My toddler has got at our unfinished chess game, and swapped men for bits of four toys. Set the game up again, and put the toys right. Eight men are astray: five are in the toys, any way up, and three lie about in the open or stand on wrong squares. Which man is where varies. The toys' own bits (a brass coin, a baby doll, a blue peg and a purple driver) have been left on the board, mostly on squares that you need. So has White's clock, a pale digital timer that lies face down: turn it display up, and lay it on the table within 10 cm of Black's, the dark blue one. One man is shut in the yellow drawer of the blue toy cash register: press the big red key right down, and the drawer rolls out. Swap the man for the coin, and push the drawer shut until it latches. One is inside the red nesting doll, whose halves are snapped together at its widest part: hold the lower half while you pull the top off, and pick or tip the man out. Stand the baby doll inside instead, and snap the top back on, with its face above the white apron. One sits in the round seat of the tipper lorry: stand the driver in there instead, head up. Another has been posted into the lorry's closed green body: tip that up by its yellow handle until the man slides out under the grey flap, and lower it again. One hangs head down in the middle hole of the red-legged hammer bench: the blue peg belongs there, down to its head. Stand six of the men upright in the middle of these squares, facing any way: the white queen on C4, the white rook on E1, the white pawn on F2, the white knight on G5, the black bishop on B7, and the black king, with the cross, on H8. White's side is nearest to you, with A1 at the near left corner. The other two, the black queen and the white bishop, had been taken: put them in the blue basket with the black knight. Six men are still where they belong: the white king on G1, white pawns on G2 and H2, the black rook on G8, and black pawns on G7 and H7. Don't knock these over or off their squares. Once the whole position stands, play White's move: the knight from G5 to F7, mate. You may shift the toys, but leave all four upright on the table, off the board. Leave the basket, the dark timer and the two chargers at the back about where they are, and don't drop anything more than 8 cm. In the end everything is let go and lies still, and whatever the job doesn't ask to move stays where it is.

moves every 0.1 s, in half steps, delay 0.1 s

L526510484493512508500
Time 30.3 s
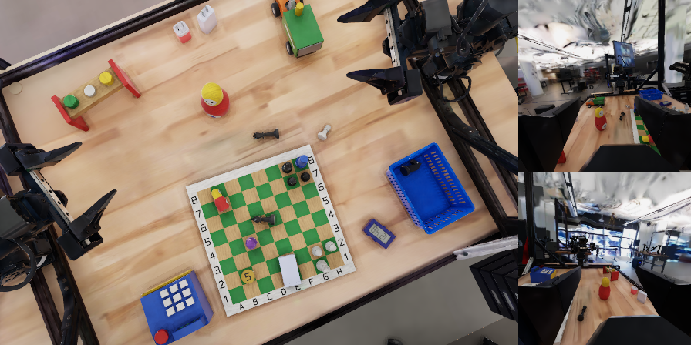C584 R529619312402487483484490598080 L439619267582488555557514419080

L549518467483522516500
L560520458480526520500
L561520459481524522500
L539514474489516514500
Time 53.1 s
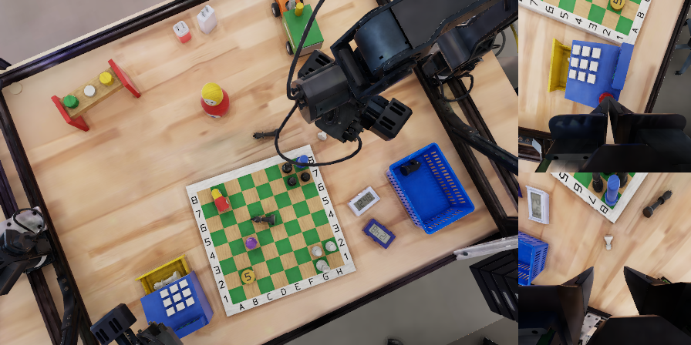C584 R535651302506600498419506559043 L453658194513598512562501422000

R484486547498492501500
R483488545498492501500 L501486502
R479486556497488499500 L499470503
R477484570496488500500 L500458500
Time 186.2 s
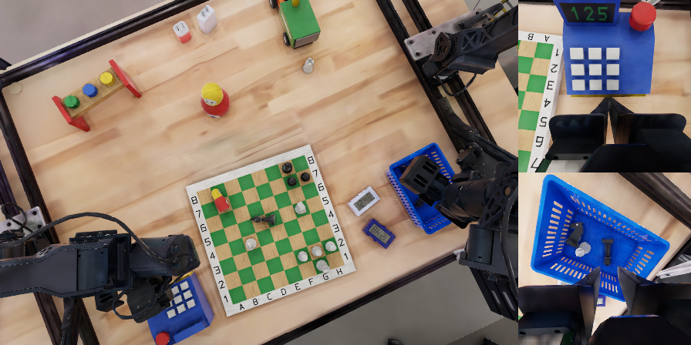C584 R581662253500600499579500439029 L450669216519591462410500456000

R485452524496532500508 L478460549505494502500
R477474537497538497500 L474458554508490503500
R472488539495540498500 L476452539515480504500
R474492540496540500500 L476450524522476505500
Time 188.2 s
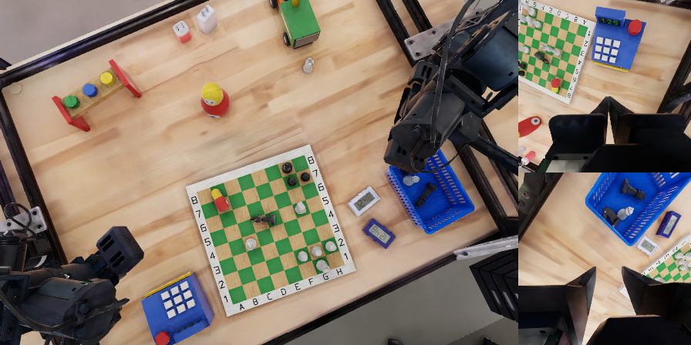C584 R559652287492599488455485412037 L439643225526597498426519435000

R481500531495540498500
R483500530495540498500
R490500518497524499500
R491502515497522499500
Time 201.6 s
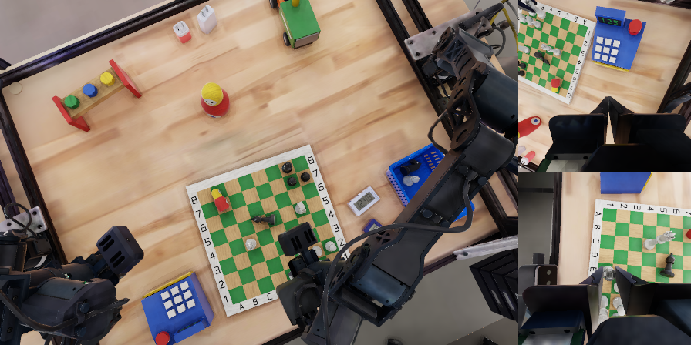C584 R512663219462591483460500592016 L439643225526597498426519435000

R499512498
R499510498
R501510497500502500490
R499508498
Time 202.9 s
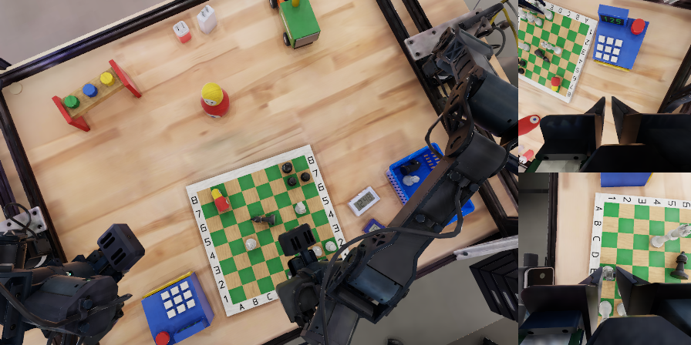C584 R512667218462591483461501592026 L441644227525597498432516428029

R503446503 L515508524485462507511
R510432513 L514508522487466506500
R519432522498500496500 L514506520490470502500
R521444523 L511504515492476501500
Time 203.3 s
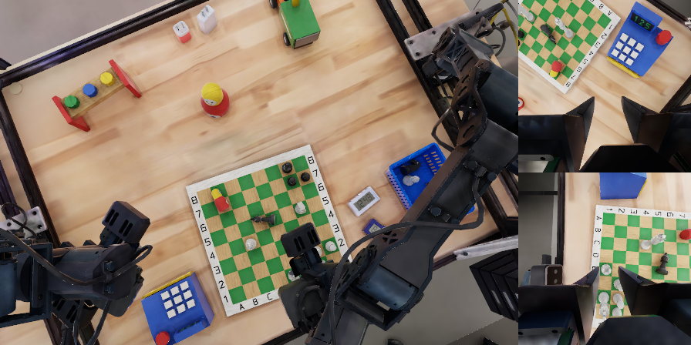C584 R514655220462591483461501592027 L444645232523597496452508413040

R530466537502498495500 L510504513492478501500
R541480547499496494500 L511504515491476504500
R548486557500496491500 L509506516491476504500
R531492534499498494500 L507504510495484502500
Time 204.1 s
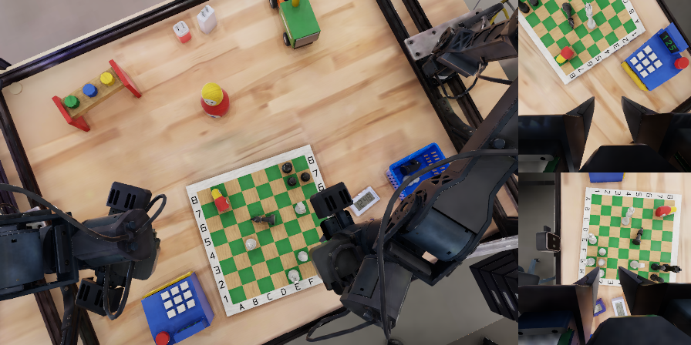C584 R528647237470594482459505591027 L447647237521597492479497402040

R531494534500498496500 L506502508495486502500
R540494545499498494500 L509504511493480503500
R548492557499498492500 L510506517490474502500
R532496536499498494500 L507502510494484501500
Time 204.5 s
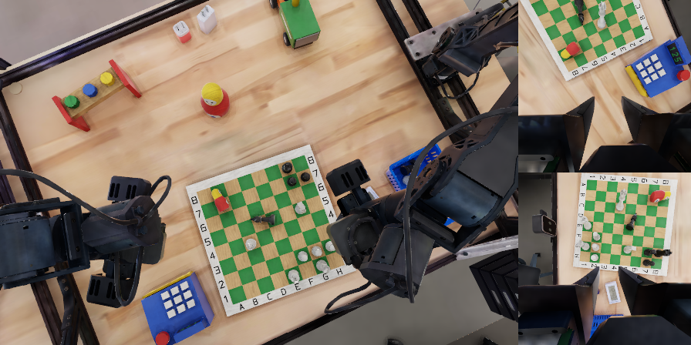C584 R535646246474595481458507591027 L449647239520597491492492401040

R532494536499498494500 L507502510495486502500
R541494547499498494500 L510504513493482503500
R546494558499498494500 L512504517490476502500
R529496535 L506502508494484501500
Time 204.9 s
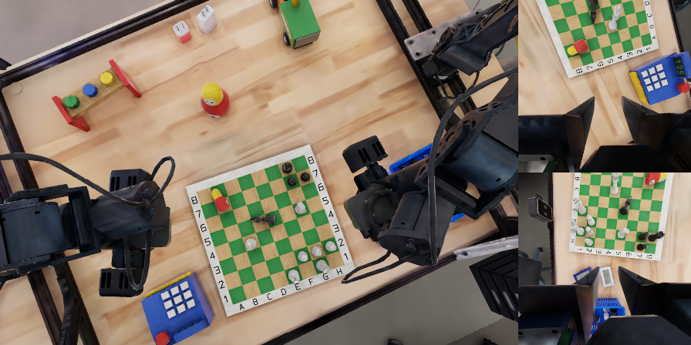C584 R543644255478595480458509590027 L451648241520597489504488401040

R531496534498498495500 L506502508493484503500
R541494547499498494500 L509504511491480504500
R548492557499498492500 L512504517490476502500
R530496537 L506504508495486502500
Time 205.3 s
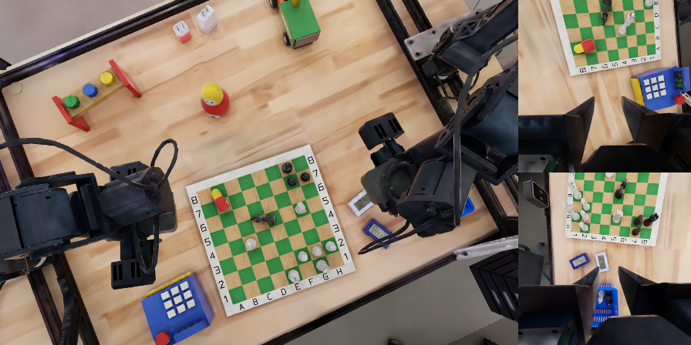C584 R550643263481596479458511590027 L453649244520597486518483403040

R531496534499498494500 L506504508493486503500
R539492546499498494500 L509504511491482504500
R548492557499498494500 L510504517490476502500
R531496534 L513506518486470504500
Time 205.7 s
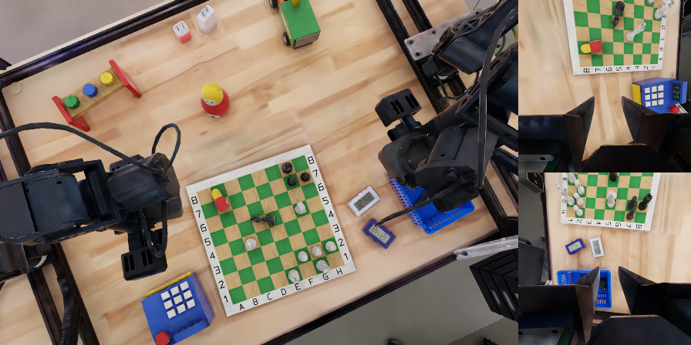C584 R557641272486597478457514589027 L454649246519597484530478407040

R510498513 L516506521485466505500
R501500502 L517506523485464507500
L514508522484464507500
L516508521484464507500
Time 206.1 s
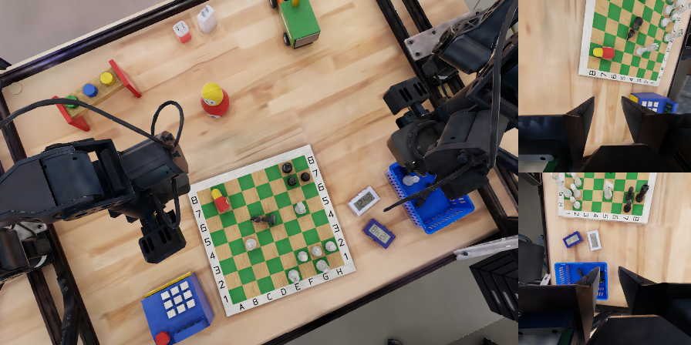C584 R559641274486597478457514589027 L457651251520596479552472420040

L516506521484464507500
L516506521483464506500
L515508519483464506500
L516506521482464508500
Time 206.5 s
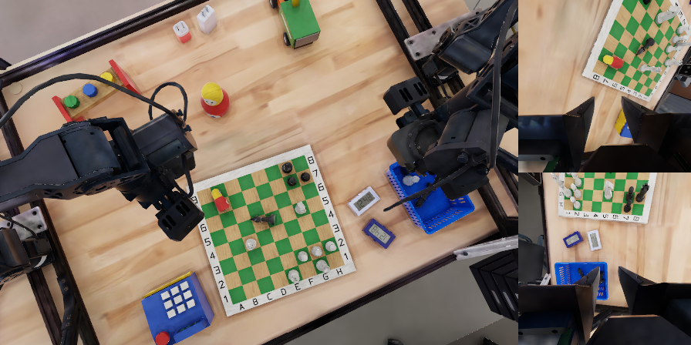C584 R559641274486597478457514589027 L461652255521594474572467439040

L515506519482466508500
L515508518482466508500
L515508519482466508500
L515508518482466508500
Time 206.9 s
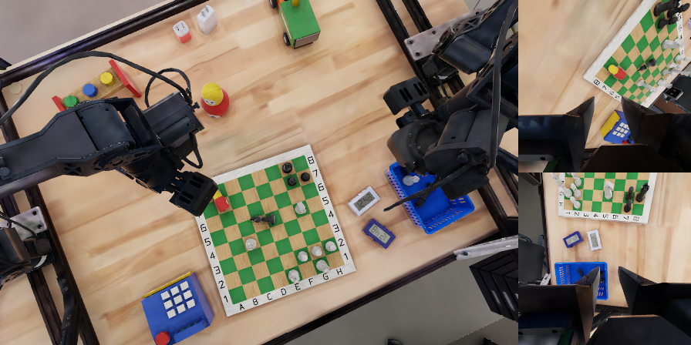C584 R559641274486597478457514589027 L464653259523592468586466463040

L515506518482466508500
L514508516481466511500
L514508516481466511500
L514508516481466511500
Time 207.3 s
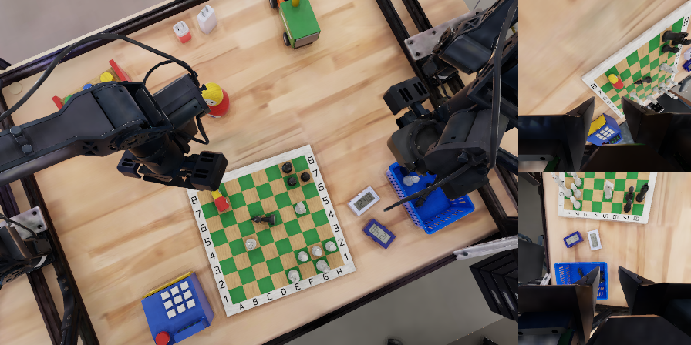C584 R559641274486597478457514589027 L467655262525589462594469488040

L514508516481466511500
L512508512479468512500
L513510509479468512500
L511510506479470512500
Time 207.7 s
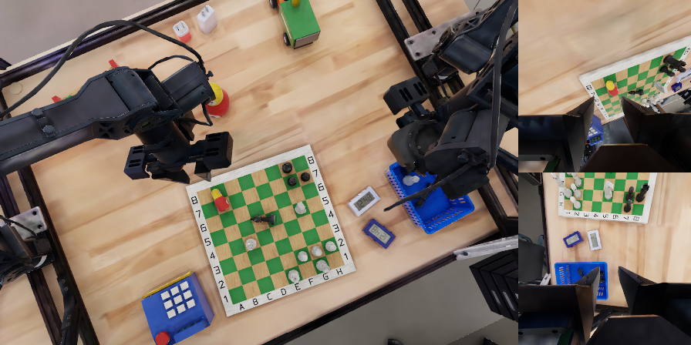C584 R559641274486597478457514589027 L469657265527586456596477514040

L511510504483472510500
L507506501488480508500
L504508498486482508500
L504508498484480509500
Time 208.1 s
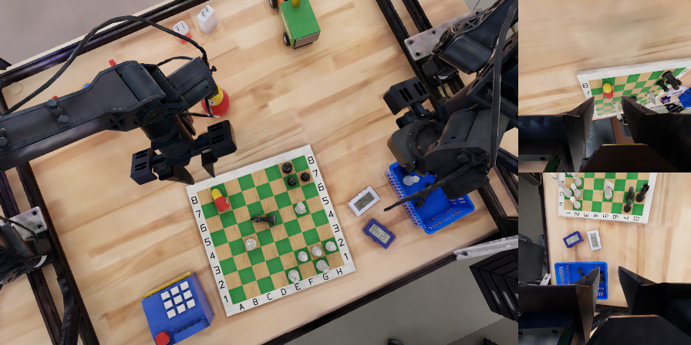C584 R559641274486597478457514589027 L471658266528583453594486531040

L505508498484480509500
L505506496483476512500
L503506497480474514500
L501504497486484508500
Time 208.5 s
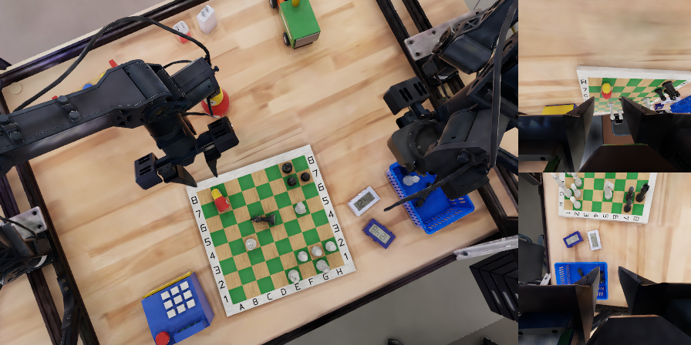C584 R559641274486597478457514589027 L472660265530580448588498547040

L500502500495494504500
hold
hold
hold
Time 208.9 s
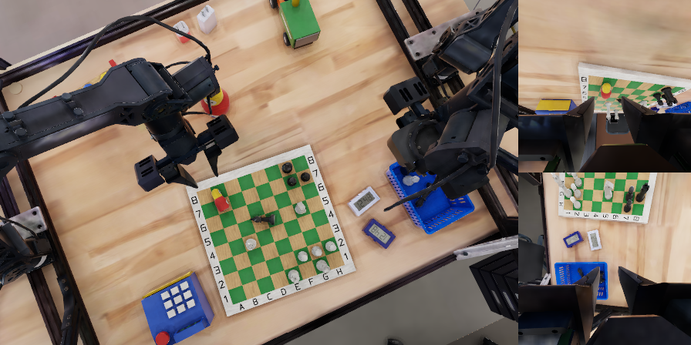C584 R559641274486597478457514589027 L472660265530579447587500550040

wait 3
L509518485500502500500
L515534476
L517536475499502498500
L512524483
L509520487
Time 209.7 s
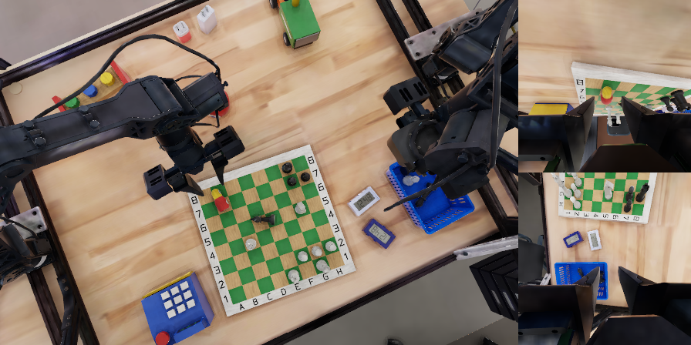C584 R559641274486597478457514589027 L474666261530579446588500548040

L508518488
L506516489
L507514490
L503512492
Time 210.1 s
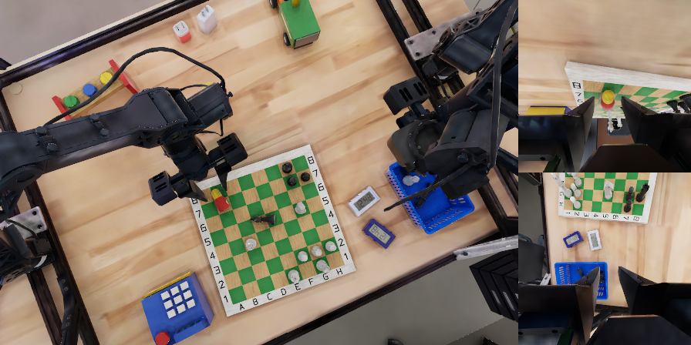C584 R559641274486597478457514589027 L475669258529579446587500548040

L504510494
L502508495
L505508496
L505508496
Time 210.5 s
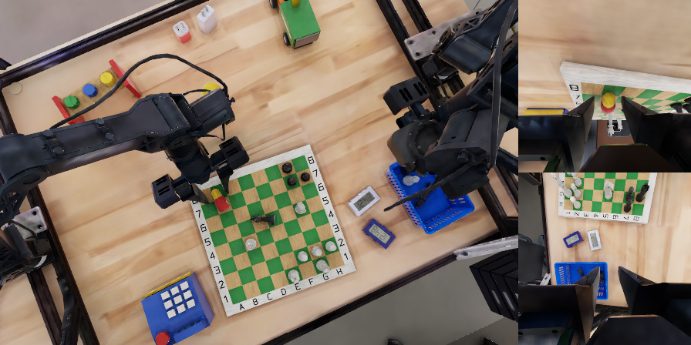C584 R559641274486597478457514589027 L476671257529579446588500548040

L503506497
L501504497
hold
hold
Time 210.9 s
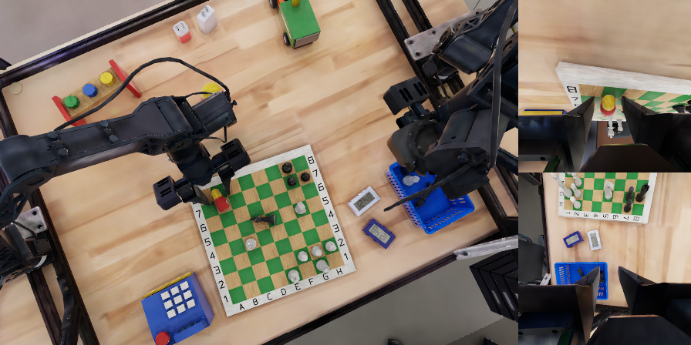C584 R559641274486597478457514589027 L476672257529579446587500548040

hold
L500500500500502500468
L500500500502502499468
L500498500502500499480
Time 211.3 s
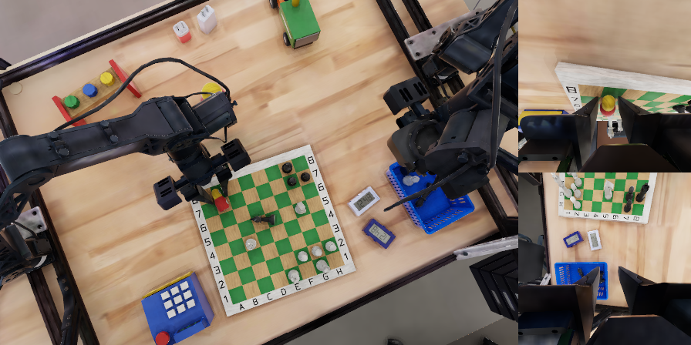C584 R559641274486597478457514589027 L477672257529579446588500548020

L500500500500500500488
L501500502500500500488
L500500500500500500489
L499488498
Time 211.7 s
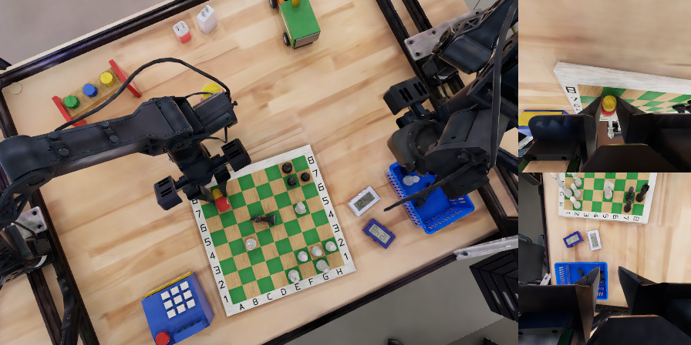C584 R559641274486597478457514589027 L477672257529579446588500548020

L500474500
L500464500
L500458500
L500472500
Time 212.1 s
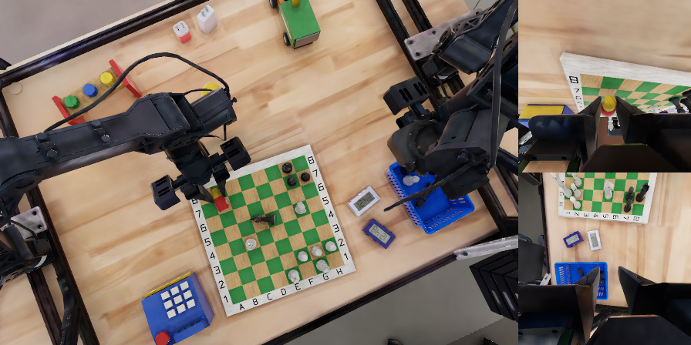C584 R559641274486597478457514589027 L477666257529579446588500548020

L500490500
hold
hold
L499486503510504507490
L498470505519506513490
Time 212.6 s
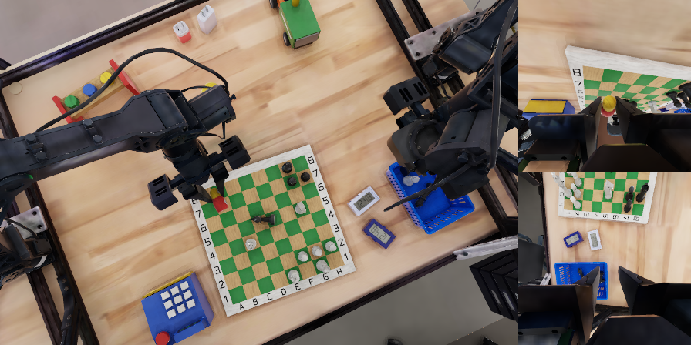C584 R559641274486597478457514589027 L477664257529580447588500548020

L498470514529506520490
L497478528534506522490
L497488537536504521490
L497496537534504522490
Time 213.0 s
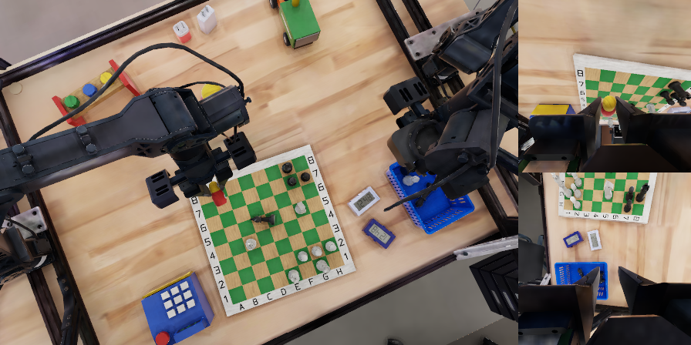C584 R559641274486597478457514589027 L476659262513593466590503543020

L498500534533504520490
L496500535536506521490
L496502535537506518490
L497502537537504518490
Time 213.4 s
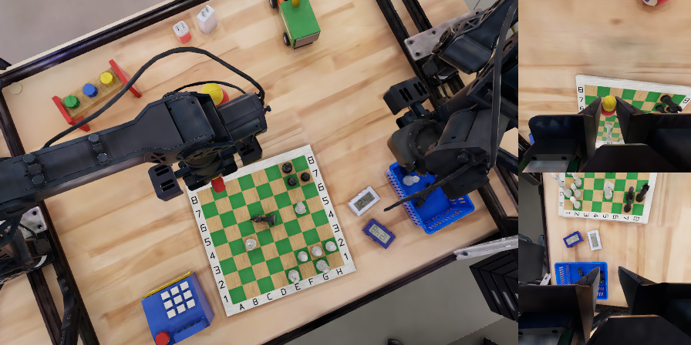C584 R559641274486597478457514589027 L475659269499599489592506540020

L496502535539504518490
L500502533538506516490
L498504529537508514490
L498504529537506514490
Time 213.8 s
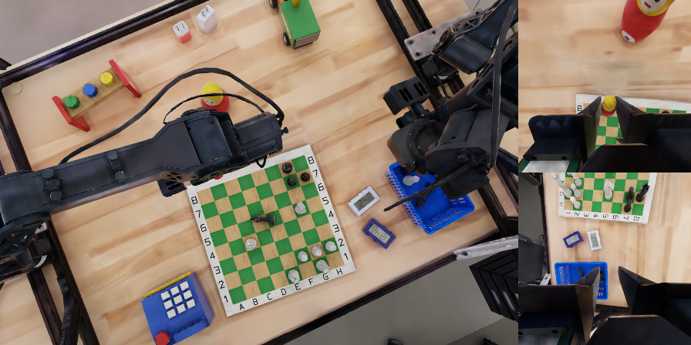C584 R559641274486597478457514589027 L475659275488598515593506537020

L499506527539506513490
L500508524539506513490
L499510522538508511490
L499510518538508511490
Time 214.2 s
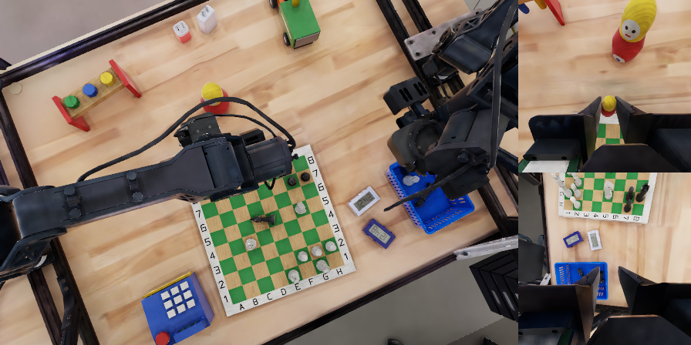C584 R559641274486597478457514589027 L474661280481589541594505533020

L499512513539508509490
L498514510539508509490
L501512506538510507490
L502510504538510507490
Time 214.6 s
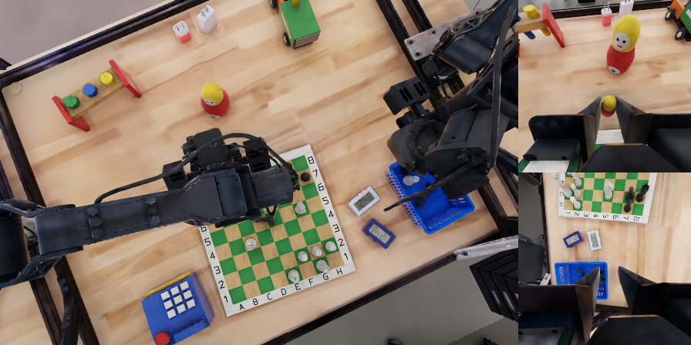C584 R559641274486597478457514589027 L474663283480574564596502527020

L501514502526506504490
L501516502513504501490
L498518501507502501490
L500514500507502501490
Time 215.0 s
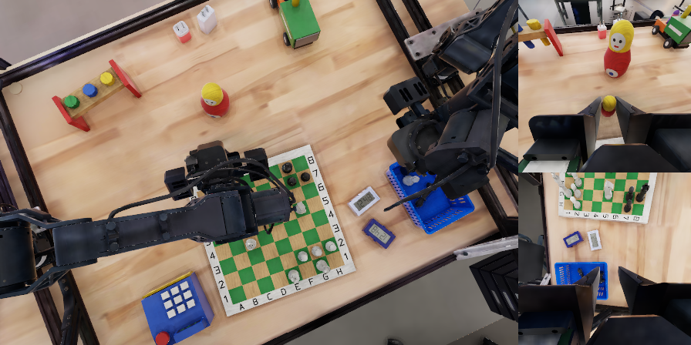C584 R559641274486597478457514589027 L475666283482565574597500523020

L500512500
L500512500504500500490
L500512500
L500510500504500500490
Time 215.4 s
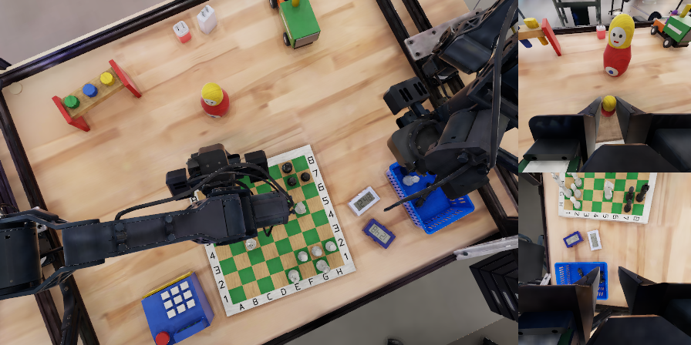C584 R559641274486597478457514589027 L474668283482562576597500523020

L500508500
hold
hold
hold
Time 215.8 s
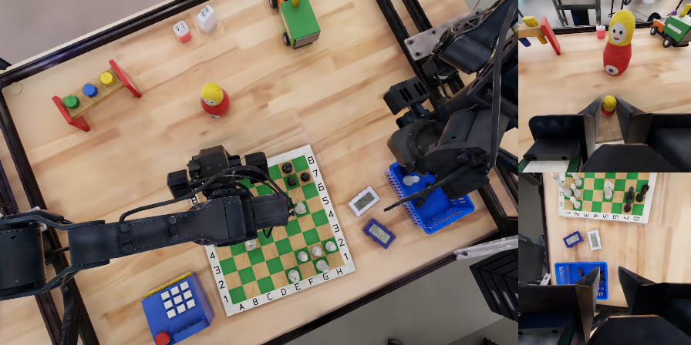C584 R559641274486597478457514589027 L475669283482561577597500522020

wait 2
L500500500501500502517
L500500500500502500517
L500500500500500500513
hold
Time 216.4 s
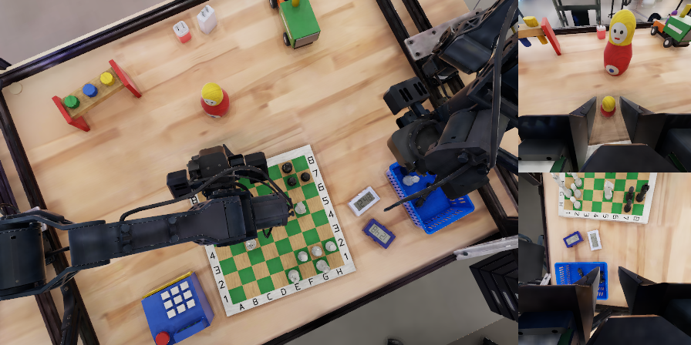C584 R559641274486597478457514589027 L475669283483561577597499522035

hold
hold
hold
L500472500
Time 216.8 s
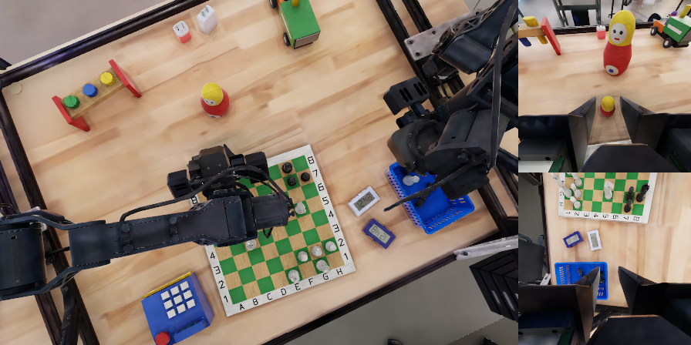C584 R559641274486597478457514589027 L475669283482561577597500523035

L497446499
L501440493490510502500
L502450486479520503500
L505472472476528504500
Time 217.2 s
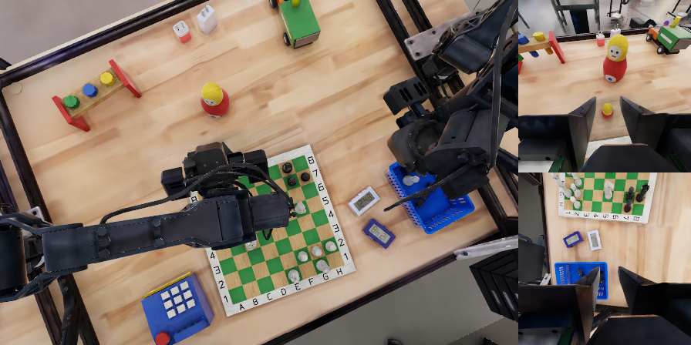C584 R559641274486597478457514589027 L475659282486566574599503516035

L506486464476530506500
L506498460478532505500
L505500463479532503500
L505502463483534501500
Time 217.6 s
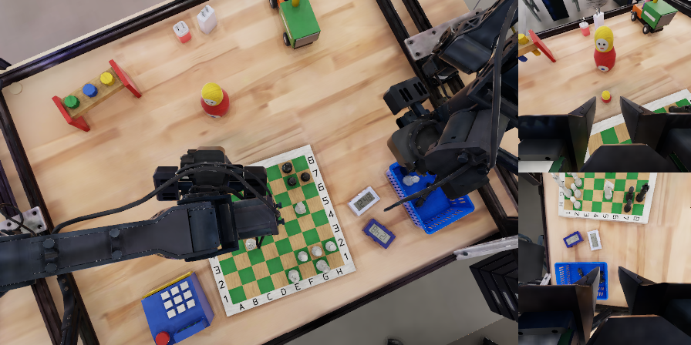C584 R559641274486597478457514589027 L476657275499577564600506494035

L507502462483536501500
L508502464485536500500
L507502466486536498500
L507504466488538497500
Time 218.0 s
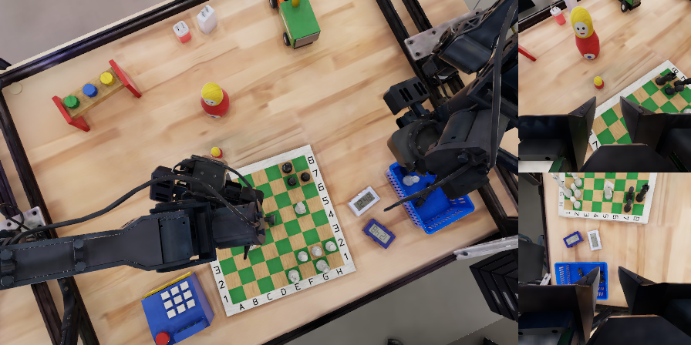C584 R559641274486597478457514589027 L477657267514584553595503470035

L507504466490538498500
L507502466492538497500
L506504469492538497500
L506502471493538494500
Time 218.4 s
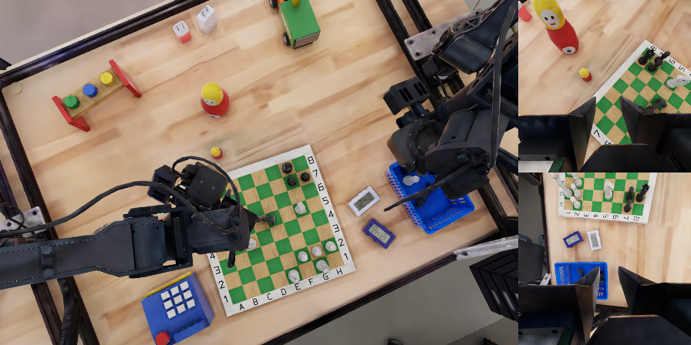C584 R559641274486597478457514589027 L479658261529587541584498446035

L506504471495538494500
L506504471499538492500
L507506473500538491500
L508506474500538489500
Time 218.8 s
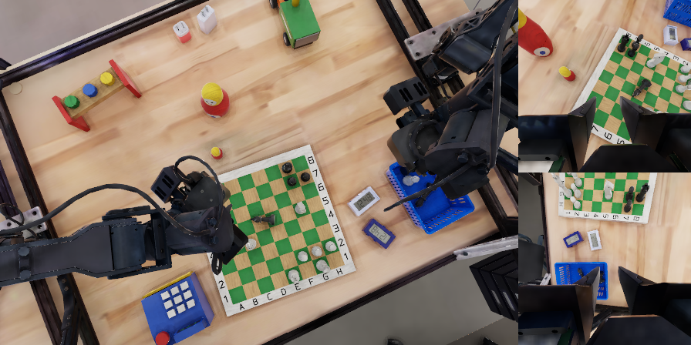C584 R559641274486597478457514589027 L480659255543585529566492426035

L509504476501538488500
L507504477503538488500
L508504479505536487500
L511504480507536486500
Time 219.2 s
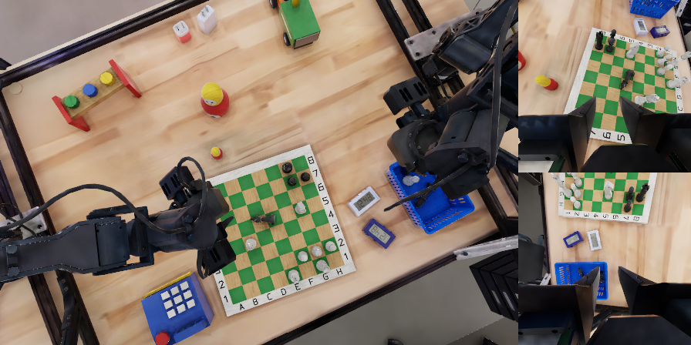C584 R559641274486597478457514589027 L482660250556581517544488411035

L510504482509534485500
L507502490507520490500
L507502492507520490500
L507504492506522489500
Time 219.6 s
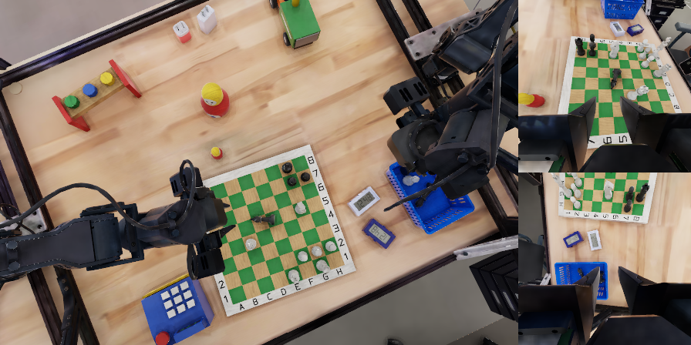C584 R559641274486597478457514589027 L483661248565575510527489404035

L507506492506520489500
L506506495508520490500
L508506499512522488500
L508504499510520489500
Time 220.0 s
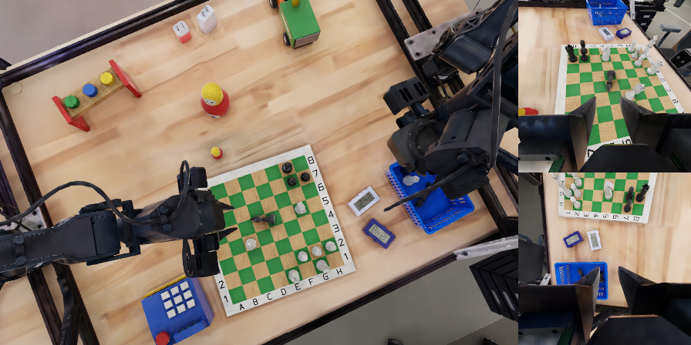C584 R559641274486597478457514589027 L485662247572569503510493401035

L508502499513522485500
L505504498516524482500
L504502498510516489500
L500502500503506497500
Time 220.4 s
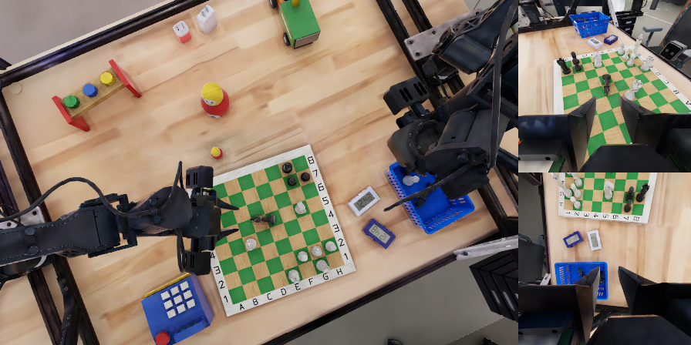C584 R559641274486597478457514589027 L486662246579561497495502400035

hold
hold
hold
hold
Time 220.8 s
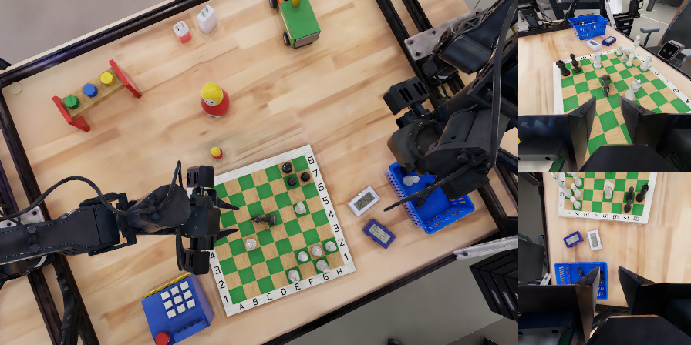C584 R559641274486597478457514589027 L486662246579561497496501400035

L521514497500498500495
L536526497500496500495
L539526498499494498500
L526518499
L522512501
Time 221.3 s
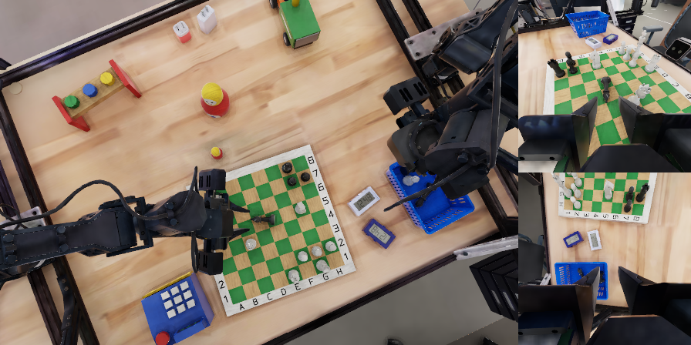C584 R559641274486597478457514589027 L493667246579561499498500400031

L520512500
L518512501
L515508500
L513506501
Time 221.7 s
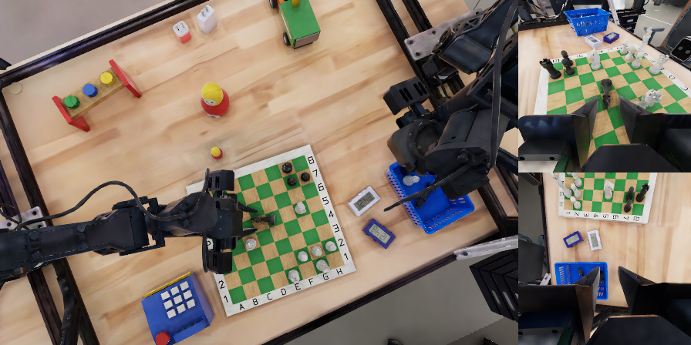C584 R559641274486597478457514589027 L496669245579561499498500400031

L510506502
L509506500
L509506500
L509506500
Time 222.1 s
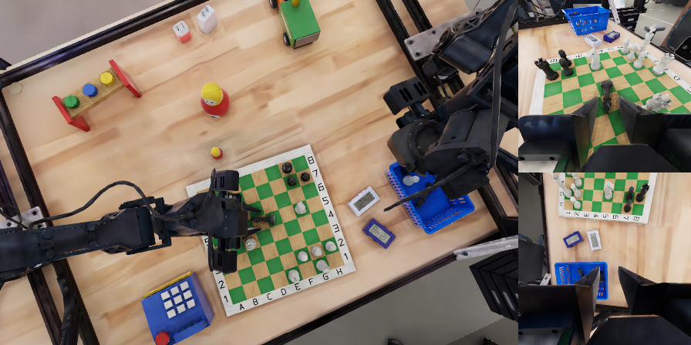C584 R559641274486597478457514589027 L498671245579561499498501400031

L507504501
hold
hold
hold
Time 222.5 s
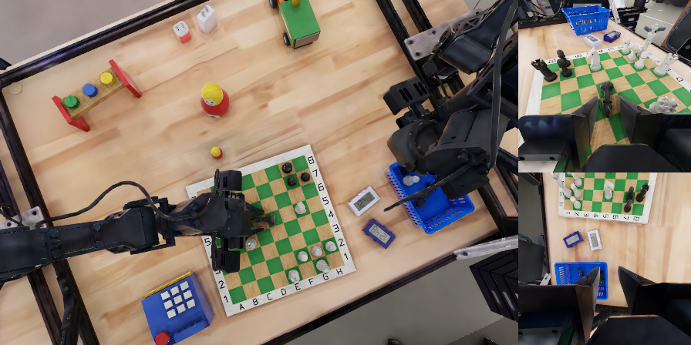C584 R559641274486597478457514589027 L499671246579561499498501400031

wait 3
L500500500500500500475
L499500498500500500475
L500500500500500500486
L500500500500500500494
